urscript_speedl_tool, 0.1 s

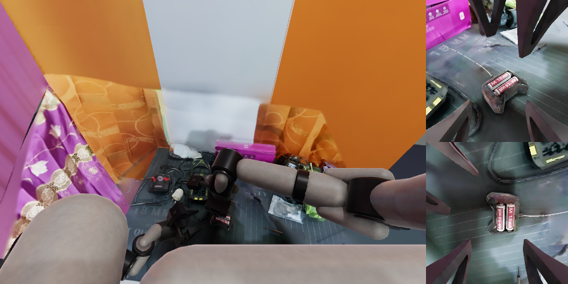R 18 638 317, -8 100 3, 39 0 92, 53. L -49 678 294, 85 31 43, 45 1 -89, 53. Base. Camera 771, 0 72 69, 100 0 0

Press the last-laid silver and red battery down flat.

speedl(in_tool([0.000, 0.000, 0.000, 0.00, 0.00, 0.00]), a=5) # right
rq_move(103) # right
speedl(in_tool([0.002, -0.002, -0.006, 0.02, 0.00, -0.03]), a=5) # left
rq_move(101) # left
set_base([0.000, 0.000, 0.00])
